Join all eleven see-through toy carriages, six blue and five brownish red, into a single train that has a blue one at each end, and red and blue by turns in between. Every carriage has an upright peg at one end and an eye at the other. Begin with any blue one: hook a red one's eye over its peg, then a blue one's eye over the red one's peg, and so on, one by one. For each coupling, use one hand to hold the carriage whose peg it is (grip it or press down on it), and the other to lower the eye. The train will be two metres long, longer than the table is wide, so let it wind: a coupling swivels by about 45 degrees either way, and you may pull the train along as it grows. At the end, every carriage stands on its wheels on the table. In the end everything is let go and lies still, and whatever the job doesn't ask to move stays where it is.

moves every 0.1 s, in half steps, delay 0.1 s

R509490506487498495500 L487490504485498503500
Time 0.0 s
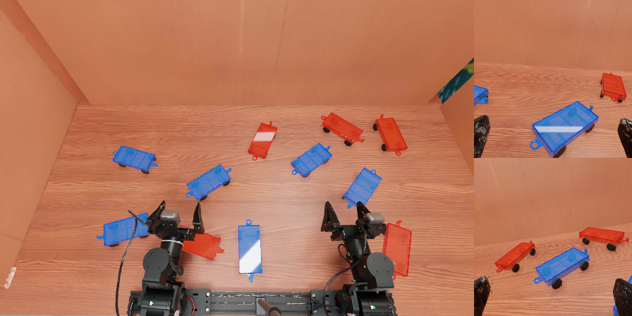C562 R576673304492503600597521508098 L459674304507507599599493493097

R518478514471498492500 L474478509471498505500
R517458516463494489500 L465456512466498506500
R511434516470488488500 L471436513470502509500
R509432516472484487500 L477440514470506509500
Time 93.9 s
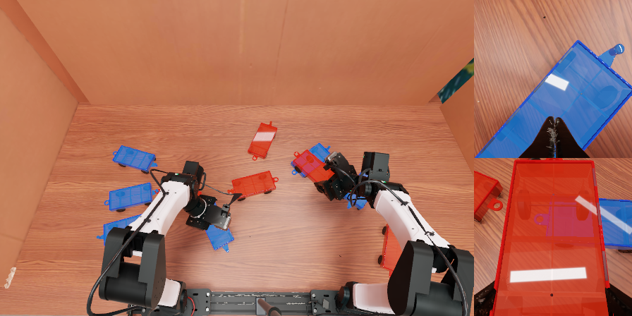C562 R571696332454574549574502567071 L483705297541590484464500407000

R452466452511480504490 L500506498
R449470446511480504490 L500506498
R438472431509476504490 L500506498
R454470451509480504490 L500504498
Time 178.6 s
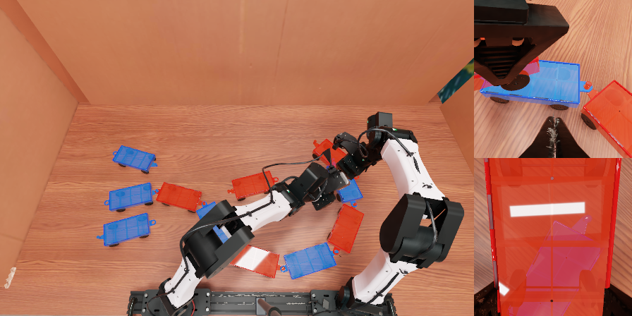C562 R590694345482597517573501569071 L580691325578553532538501407000

R461492578507462505490 L565506563496464499500
R461504578507462505490 L573506555498464500500
R461518578507462505490 L581496546500466498500
R462526572507464507490 L581492544501468496500
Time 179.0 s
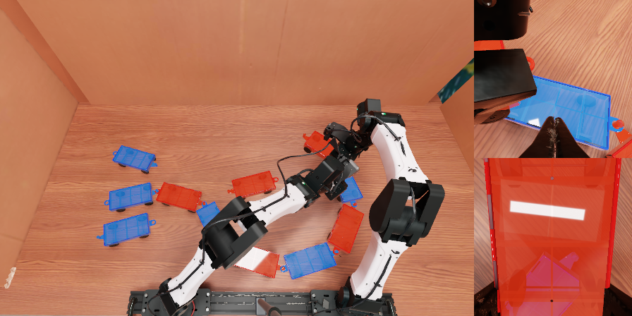C562 R585696357479597515560500580071 L591694334571555543552500415000

R472518552505474507490 L557492533501476496500
R481522533506484503490 L530516522503486496500
R491524527506494501490 L513534515503494496500
R494530523504498499490 L510544510
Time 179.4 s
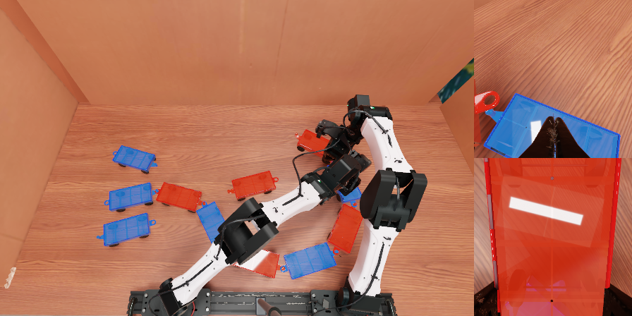C562 R582700362477596514552500585071 L597694338569553549558499418000

R495540515 L507550505500500502500
R496544509496500497490 L504554499499502504500
R499542504494502497490 L505552497
R499534504 L502544498499504504500
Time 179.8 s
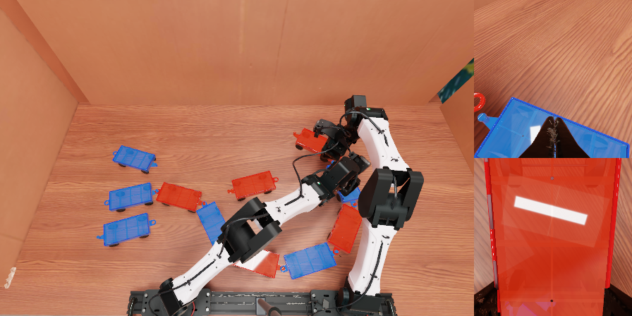C562 R582703365479596516552497586071 L599698339570551549558499418000

R500526502 L501544496499504506500
R500522502 L501544496
R498518502 L498540498
R498518502 L498544498
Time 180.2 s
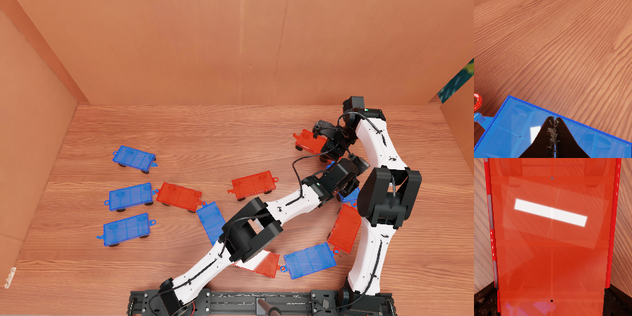C562 R582704365480597515552497585071 L599700339570551549557500418000

R498518502 L498546498
R498518502 L498542498
R498518502 L496538497
R498518502 L498532498
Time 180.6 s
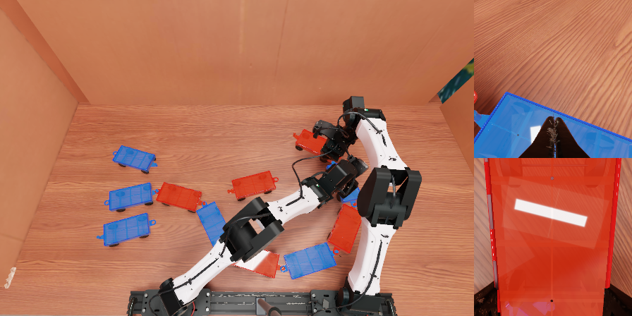C562 R582704365480597515552497585071 L599702339570552549557500418000

R498518502 L498528498
R498518502 L498528498
R498514502 L498528498
R498506502 L498528498
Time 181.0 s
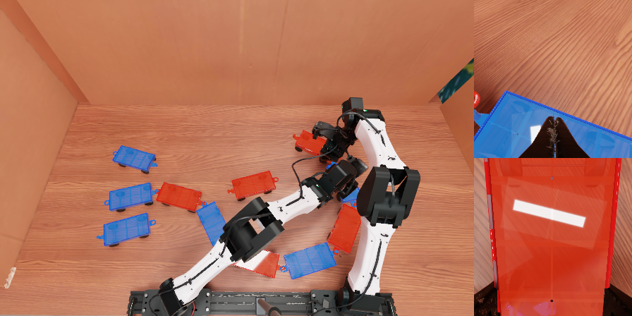C562 R582707365480597514552499585071 L599702339570552549557500418000

L498528498
L498526498
L498518500
L500506500
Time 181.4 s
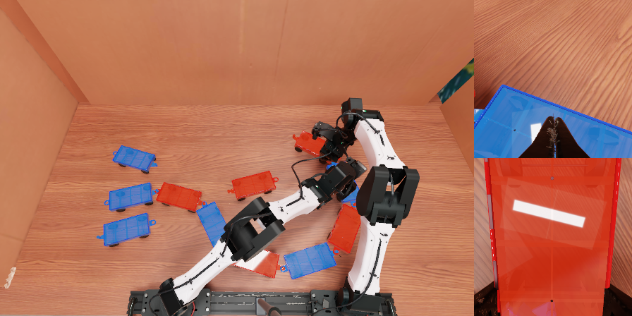C562 R582707365480597514552499585071 L599706339570553548556500417000

hold
L500496502
L500496502
L500496500
L500496502
L500496502
L502494502
L500494502
L500494502
R495502503 L500496502
R491506506502498500490 L500498502
R488510508 L500502500
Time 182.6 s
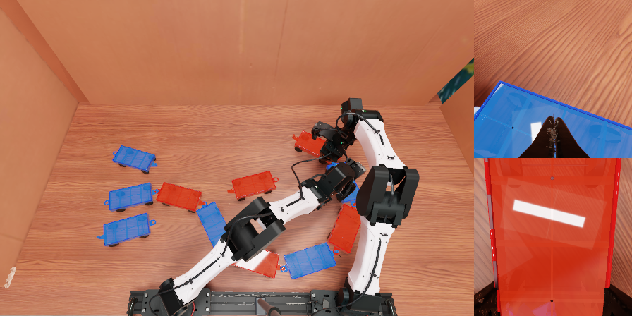C562 R582707365480597514552498585071 L599707339570554548556501417000

R489516506500496500490 L500504500
R491518504 L500506500
R496518501
R498514500
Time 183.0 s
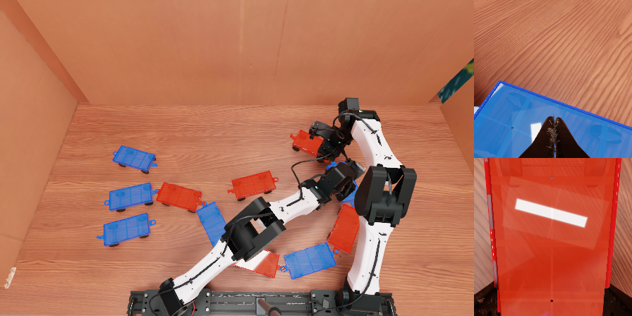C562 R580708366480597515551497586071 L599707339570553548556501417000

R500508500
R500508500
R500508500
R500508500
R500508500
R500508500
R500506500
hold
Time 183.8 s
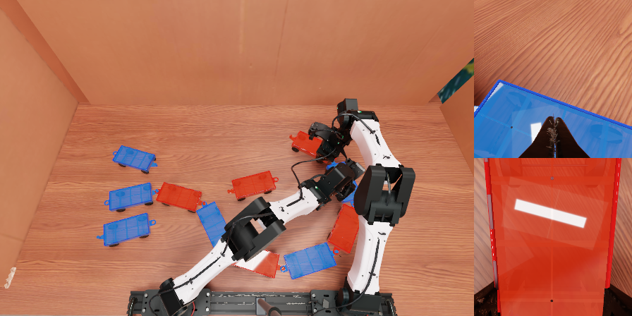C562 R580709366479597514551498586071 L599707339570553548556501417000

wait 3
L494518497497500504500
R500498500 L489538492494498509500
R501516496496500501490 L489536494495498507500
R501530494492500500490 L491534494495500507500
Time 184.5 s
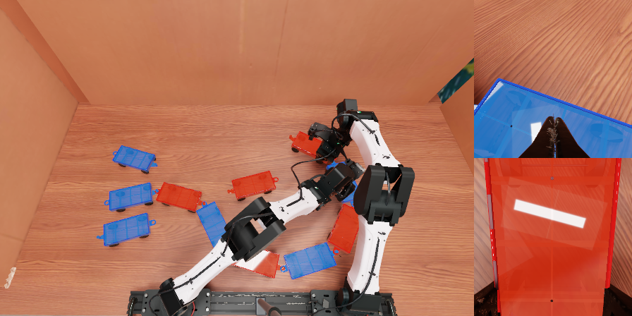C562 R580710366479597514551498586071 L598708338570554548556501417000

R500538492492500500490 L491534492495500507500
R501526496 L491532492495500507500
R502508502 L491534492495500507500
R502504502 L491534494495498507500
